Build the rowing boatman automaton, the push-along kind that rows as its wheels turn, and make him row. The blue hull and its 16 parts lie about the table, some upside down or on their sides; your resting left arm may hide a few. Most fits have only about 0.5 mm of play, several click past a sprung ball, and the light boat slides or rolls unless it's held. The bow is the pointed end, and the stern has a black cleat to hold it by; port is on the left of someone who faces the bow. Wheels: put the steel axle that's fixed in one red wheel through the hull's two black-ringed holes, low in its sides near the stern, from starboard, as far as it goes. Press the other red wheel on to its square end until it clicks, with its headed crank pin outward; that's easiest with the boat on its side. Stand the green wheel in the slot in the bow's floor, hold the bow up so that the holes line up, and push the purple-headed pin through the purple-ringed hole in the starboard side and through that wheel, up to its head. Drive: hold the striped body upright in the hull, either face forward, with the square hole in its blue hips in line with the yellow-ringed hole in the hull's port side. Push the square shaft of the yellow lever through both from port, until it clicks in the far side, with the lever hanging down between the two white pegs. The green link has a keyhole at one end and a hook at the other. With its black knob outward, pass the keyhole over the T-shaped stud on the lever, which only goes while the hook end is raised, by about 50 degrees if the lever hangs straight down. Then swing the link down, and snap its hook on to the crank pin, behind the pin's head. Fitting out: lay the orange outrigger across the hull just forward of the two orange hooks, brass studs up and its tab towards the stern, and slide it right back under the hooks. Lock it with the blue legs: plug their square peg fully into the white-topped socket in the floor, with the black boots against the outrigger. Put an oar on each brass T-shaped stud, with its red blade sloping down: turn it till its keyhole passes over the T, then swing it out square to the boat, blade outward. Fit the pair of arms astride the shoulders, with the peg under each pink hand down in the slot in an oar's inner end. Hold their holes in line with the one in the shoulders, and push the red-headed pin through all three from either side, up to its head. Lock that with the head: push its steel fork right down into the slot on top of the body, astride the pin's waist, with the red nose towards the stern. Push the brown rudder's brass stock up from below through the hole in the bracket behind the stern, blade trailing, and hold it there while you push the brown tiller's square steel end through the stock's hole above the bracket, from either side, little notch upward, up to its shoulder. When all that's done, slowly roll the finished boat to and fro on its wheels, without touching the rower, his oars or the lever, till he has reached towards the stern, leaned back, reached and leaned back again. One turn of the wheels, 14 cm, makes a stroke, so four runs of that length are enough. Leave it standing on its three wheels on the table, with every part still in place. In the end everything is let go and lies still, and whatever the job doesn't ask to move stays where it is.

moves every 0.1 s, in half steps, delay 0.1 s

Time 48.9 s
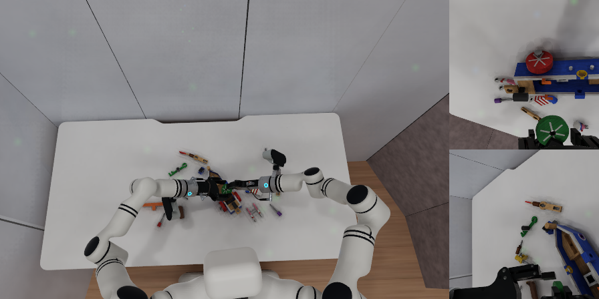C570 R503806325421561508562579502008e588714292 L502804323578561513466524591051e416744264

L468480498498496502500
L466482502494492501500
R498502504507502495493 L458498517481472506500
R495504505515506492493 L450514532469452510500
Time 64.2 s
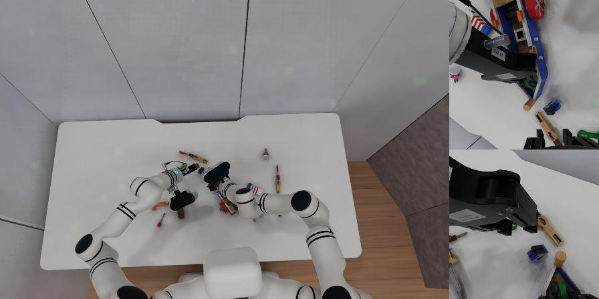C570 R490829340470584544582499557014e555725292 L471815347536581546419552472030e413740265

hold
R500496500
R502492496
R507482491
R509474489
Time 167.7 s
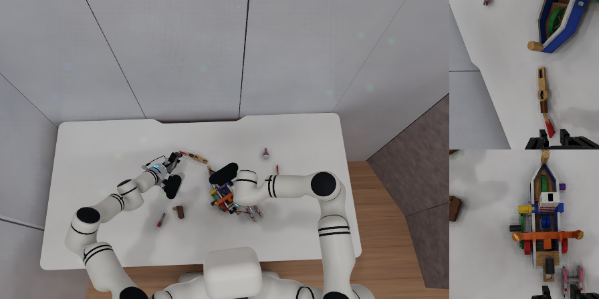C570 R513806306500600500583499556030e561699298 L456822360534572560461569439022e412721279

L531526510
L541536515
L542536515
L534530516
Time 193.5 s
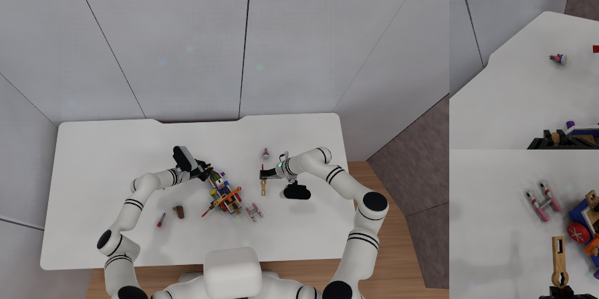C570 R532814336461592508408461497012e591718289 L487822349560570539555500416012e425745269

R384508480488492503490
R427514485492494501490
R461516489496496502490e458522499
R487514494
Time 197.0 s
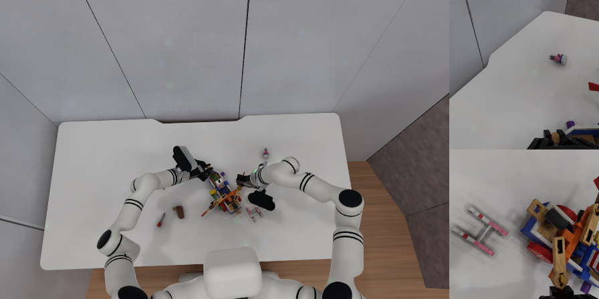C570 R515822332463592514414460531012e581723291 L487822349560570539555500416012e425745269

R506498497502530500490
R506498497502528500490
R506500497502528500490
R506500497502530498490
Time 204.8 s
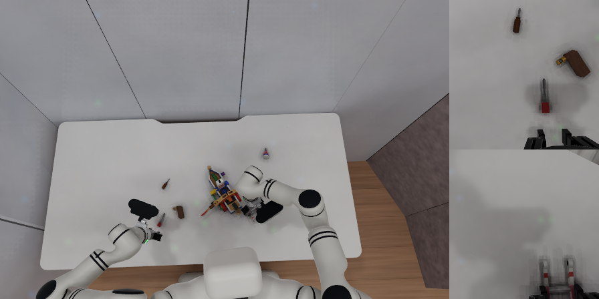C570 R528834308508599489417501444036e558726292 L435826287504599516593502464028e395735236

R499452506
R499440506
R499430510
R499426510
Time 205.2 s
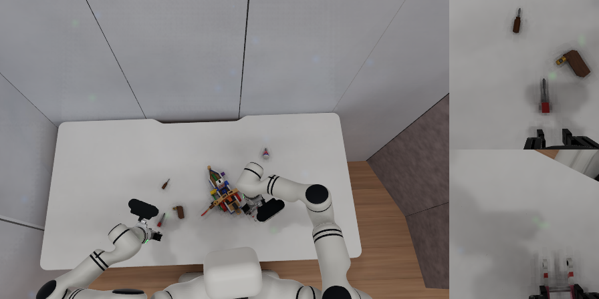C570 R527824308508599489417500445036e561720295 L435826287504599516593502464029e395735236

R499442510
R501462508
R502482504
R500492502
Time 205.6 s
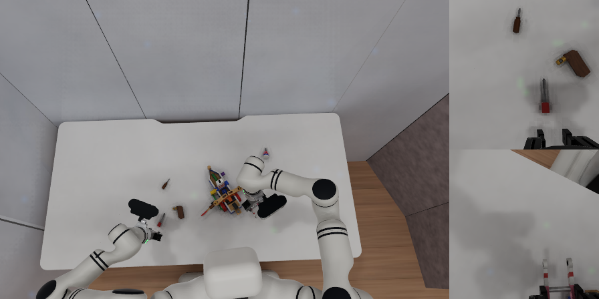C570 R527815309508599489417501444036e563714297 L435826287504599516593502464029e395735236

hold
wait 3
L501504506502500500493
L503508510502500500493
L508518521500502500495
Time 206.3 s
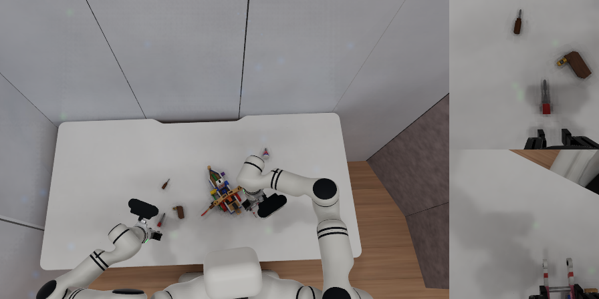C570 R527814309508599489417501445036e563714297 L435826288504599517593502464025e395735236

L513524530
L515526528
L514528520
L509528511
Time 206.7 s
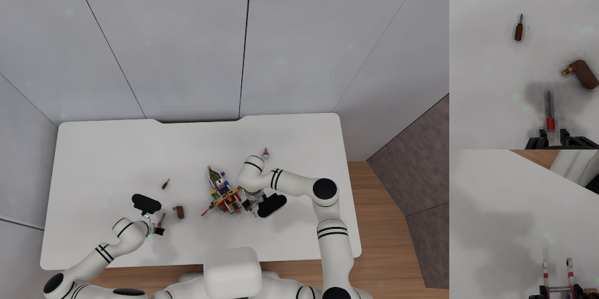C570 R527814309508599489417501445036e563714297 L436831293504599516593502464023e398738240

L505526507
L504518502
L504512500
L504506500
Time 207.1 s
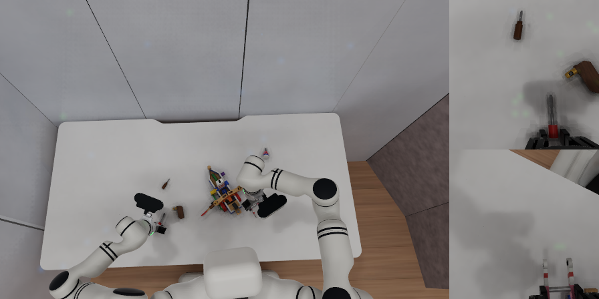C570 R527814309508599489417501445036e563714297 L437835294504599516593502464023e400740241

L502504500
hold
hold
hold
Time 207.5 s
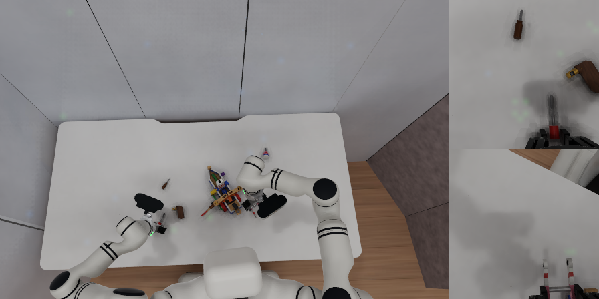C570 R527814309508599489417501445036e563714297 L437836295504599516593502464023e400740241

hold
hold
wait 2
L500500500500500500478
L500500500500500500478
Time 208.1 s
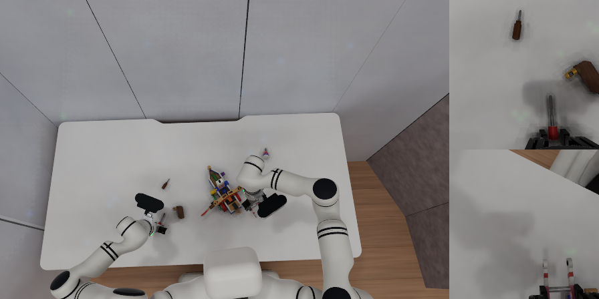C570 R527814309508599489417501445036e563714297 L437836295505599516593502464017e400740241

L500500500500500500490
L500500500500500500491
L500500500500500500491
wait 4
R496500503502486502490 L500494500
R491500505503474506490 L500490500
R484498512507446511490 L502478500
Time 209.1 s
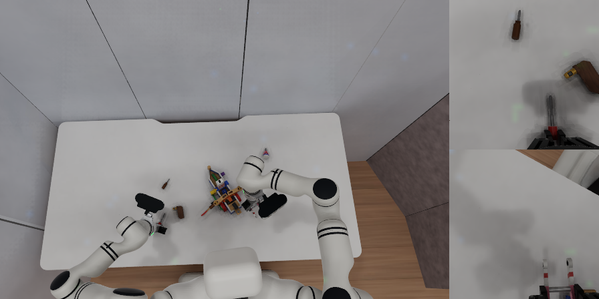C570 R526814309507599490421500439036e564713297 L438836294505599516593502463011e400740241

R480498516512424514490 L502470502
R476498517516414514490 L522464517497510496491
R474498515517408512490 L543460529495518493491
R474496517519410508490 L568456552495528489491
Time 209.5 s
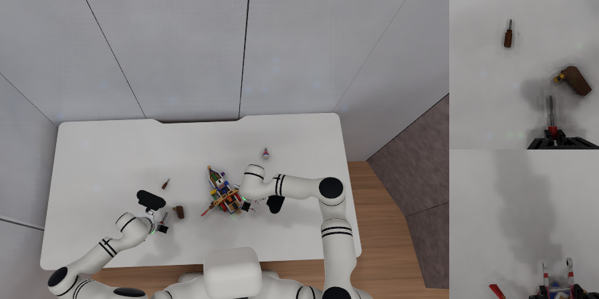C570 R521813312500600502468502405036e567712297 L441830296507599514591499459011e400738246

R474496517521410507490e525502497 L587456561492536485491
R472496519526408503490e521504496 L596454570492538483491
R474498515526410499490 L603454569494538481491
R472496513527410495490 L601456566494536479491
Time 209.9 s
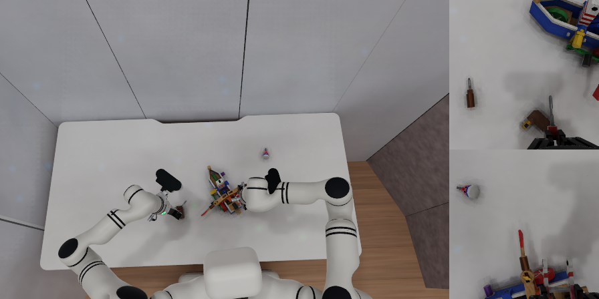C570 R515812316490598517544520412036e571711297 L461820309522597503573485433011e408734266

R472494517531410496490 L601456564494536479491
R468494518533410492490 L582468552496526483491
R468494518534412488490 L568478538498520486491
R464492518536412484490 L534496518497510492491
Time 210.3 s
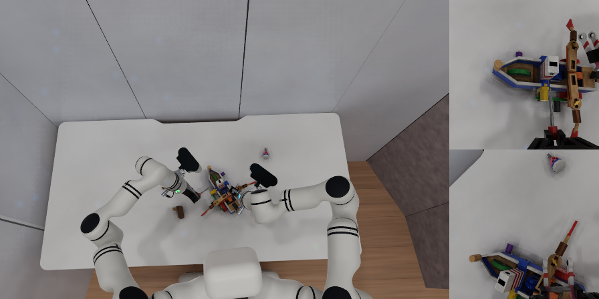C570 R510812320482594529585529457036e571709297 L476814319533594496556477420011e419731278

R466492516540414483490 L515506508
R466492514541416479490 L504510500
R463494510541416477490 L504506500
R467496510535432480490
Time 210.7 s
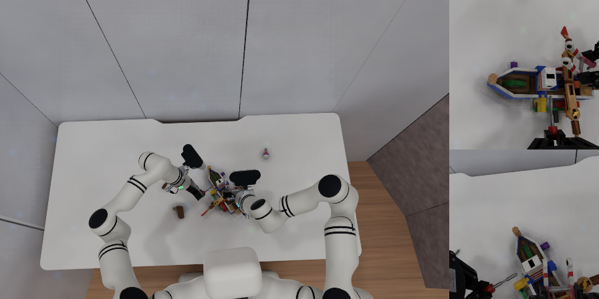C570 R505811324474587542596517524036e568706298 L480815321536593494553474419011e423731281

R473502505528448481490
R482510500517470490490
R488514497506488497490
R498514498
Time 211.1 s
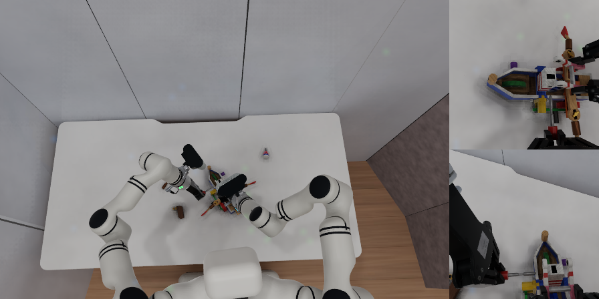C570 R500811325469582548584501554036e563706298 L480815321536593493553474420011e423731281

R500510498
R500506498
R500504496
R498504496
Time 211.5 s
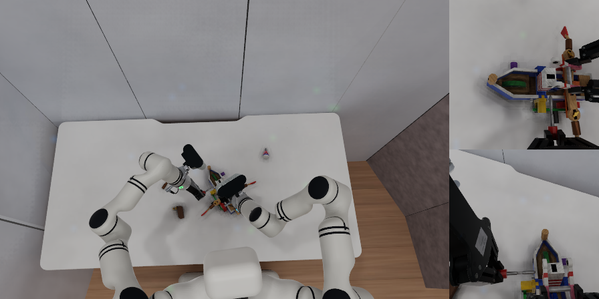C570 R500812325469582548584500554036e563708298 L480815321536593494553474420011e423731281

R498504496
hold
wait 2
R502502498
R504502497498502498490
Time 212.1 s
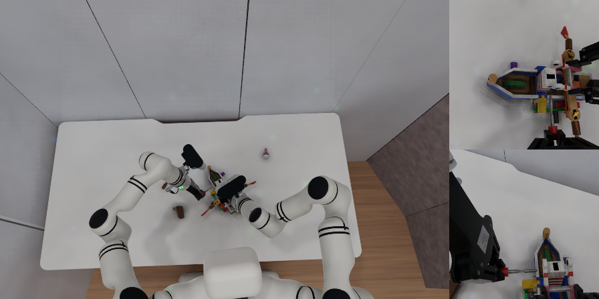C570 R500813325469582548584500555036e563708298 L480815321536593494553474420011e423731281

R504504497
R498504498
R498506500
R500506500
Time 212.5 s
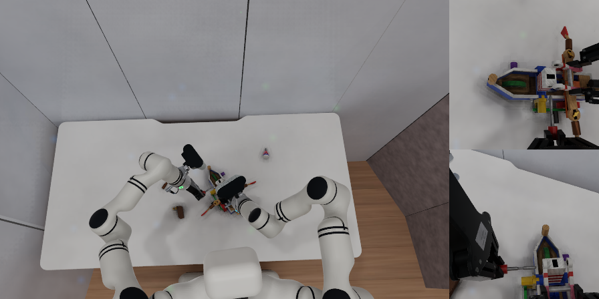C570 R501814324470583547584500554036e562708298 L480815321536593494553474420011e423731281

R500506500
R500508500
R500508500
R500506498
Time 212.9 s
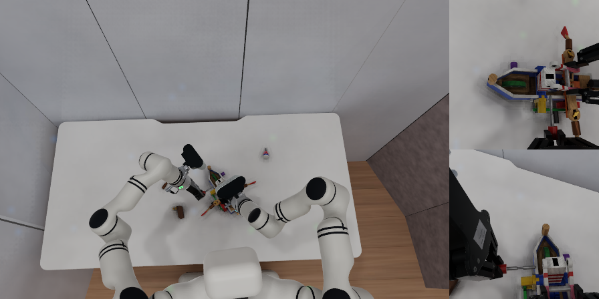C570 R501815325470583547584499554036e562709298 L480815321536593494553474420011e423731281

R500506498
R500506500
R500506500
R500506500
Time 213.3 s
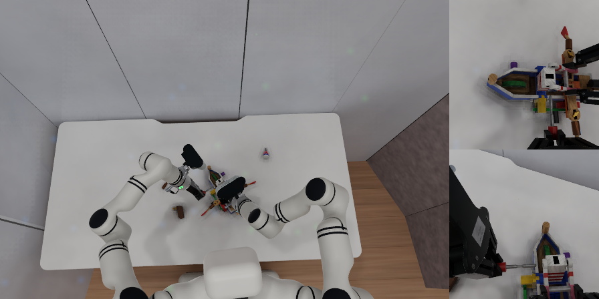C570 R501816325470583547584499554036e562710297 L480815321536593494553474420011e423731281

R500508500
R498508502
R498506502
R498506502
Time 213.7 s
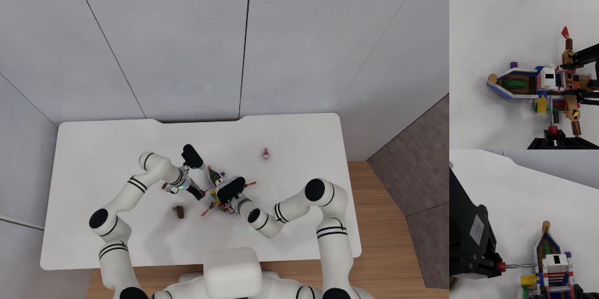C570 R501817325470583547584499554036e562711297 L480815321536593494553474420011e423731281

R498504500
hold
hold
hold
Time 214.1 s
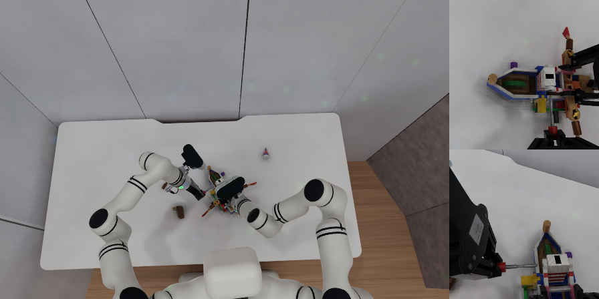C570 R500818325470583547584499554036e562712297 L480815321536593494553474420011e423731281

hold
R500500502 L500500502502500500491
R500500502500500498490 L500502504
L502502504
L503502504
L505500505
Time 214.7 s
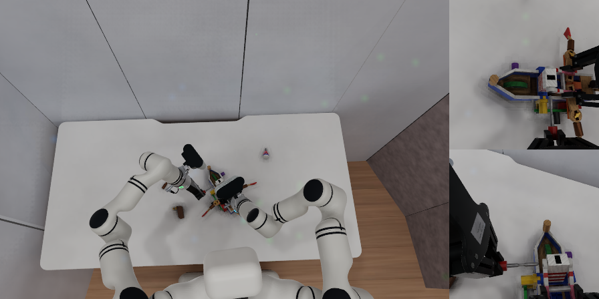C570 R500818325471583547584499554036e561712297 L480816321536593494554475419011e423731281

L505500505
L505500505
L506498503
L506498503
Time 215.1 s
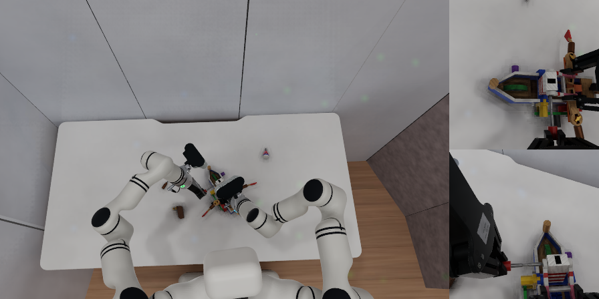C570 R500818325471583547584499554036e561712297 L481816322536593494553475419011e425731282

L507500505
L507500505
L505500505
L509500507
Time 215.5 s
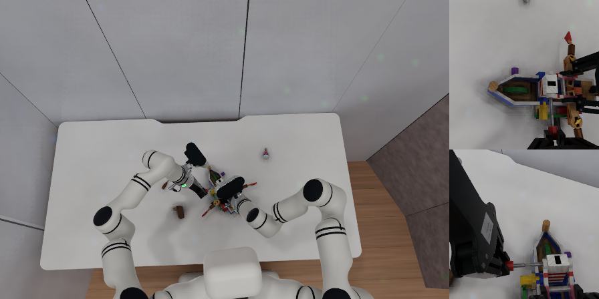C570 R501818325471583547584498554036e561712297 L482816323535593494553475419011e426730282

L513498510
L513498508
R496500498 L513498510
L515500510
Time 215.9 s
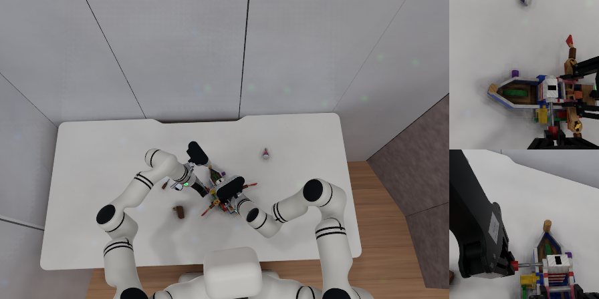C570 R501818326471583548584498554036e561712297 L484816324535593494553475419011e428730283

L515498510
L513498508
L513500508
L511500507
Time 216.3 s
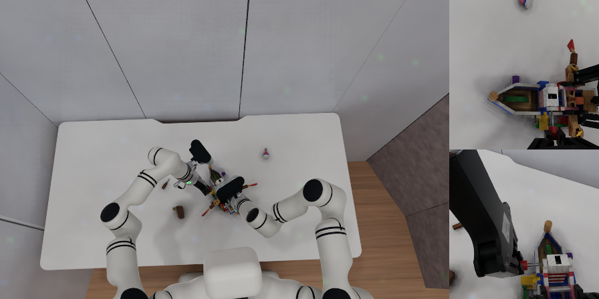C570 R501818325471583547584498554036e561712297 L486816326535593494553475419011e431729285

L509498505
L507498505
L507498505
L509500505
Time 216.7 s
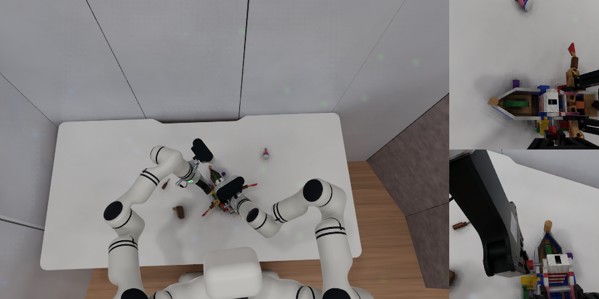C570 R501818325471583547584498554036e561712297 L487816326535593494553475419011e433729285

L509500507
L509498505
L507498505
L509498505
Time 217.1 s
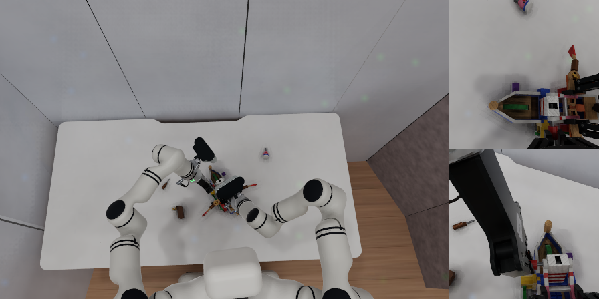C570 R501818325471583548584498554036e561712297 L488816327535594494553475419011e434729286

L500500500
L500500500500500500491
hold
hold
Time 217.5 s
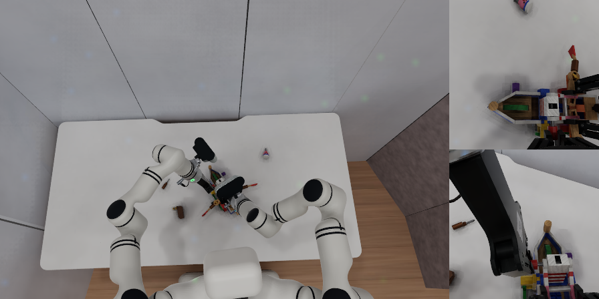C570 R501818326471583548584498554036e561712297 L488816327535594494553475419011e434729286

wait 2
L498500500
L494500497
L496500498
hold
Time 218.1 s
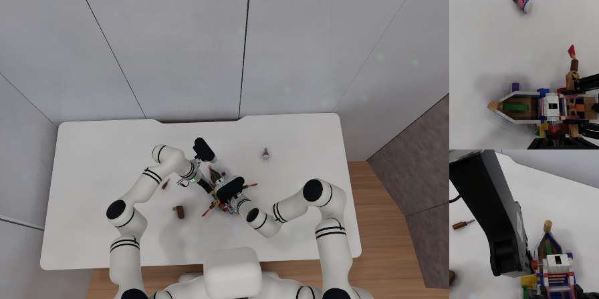C570 R501818325471583547584498554036e561712297 L488816327535593494553475419011e434729286

hold
hold
R502500502500502498490 L500498502498502502491
R500498500500504498490 L502496504497506506491
L505498507
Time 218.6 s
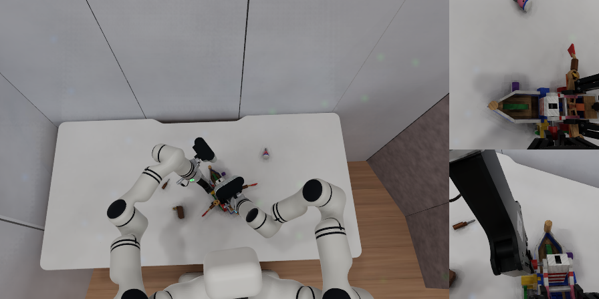C570 R500818325472583548584498554036e561712297 L488815327534594493553474419011e435728287

L507498505
L507500505
L507500505
L507500505
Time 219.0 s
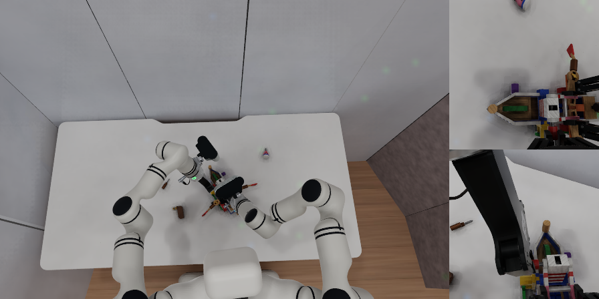C570 R501818325473583548585498552036e560712297 L489815327532594491552475418011e439727288

L509498507
R500500500 L500500500
L500500500500500500491
R504500502
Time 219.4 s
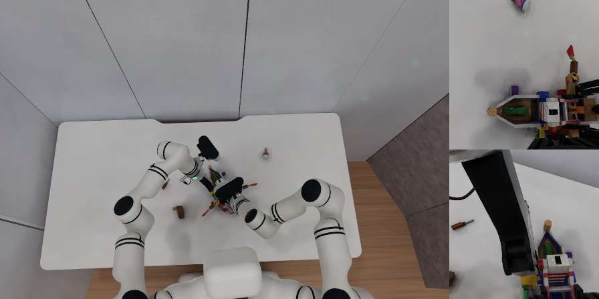C570 R500818325472583548585498553036e560712297 L489815328532594491552475418011e439727288

R503500504
R504500502
R504500502
R504500502500502500514 L500500500500500500514
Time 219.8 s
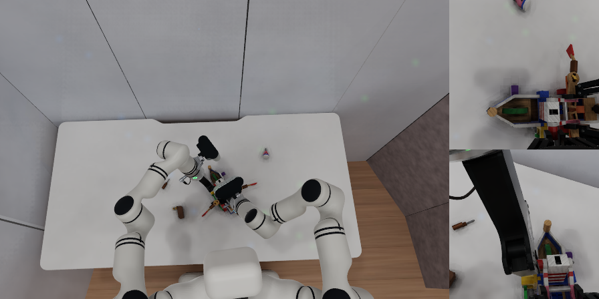C570 R500818325472583548585498553036e560712297 L489815328532594491552475418011e440726288

R504500502500502500512 L500500500500500500512
R502500502500500500509 L500500500500500500509
hold
hold
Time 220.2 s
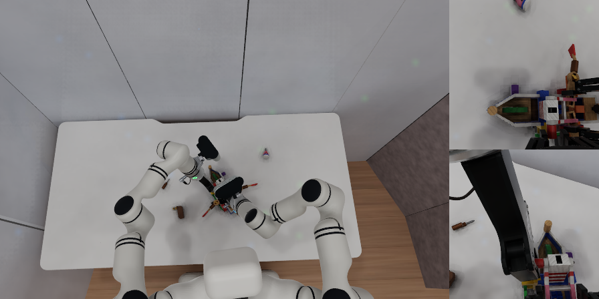C570 R500818325472583548585498553046e560711297 L489815328532594491552475418021e440726288

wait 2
R502496498 L498496500
R502492496 L496490502
R505484491 L492480503
R508476487 L489470505
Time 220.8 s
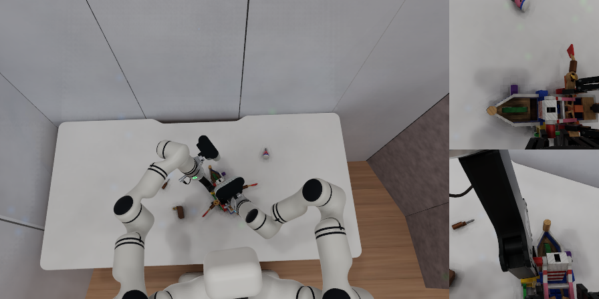C570 R501817324472584547585498553047e561711297 L489814328532594491551475418021e439726288

R513472491502504500500 L487456505
R518470498502506498500 L485446504
R542480519506516499500 L483432506
R561488542508526501500 L483424506
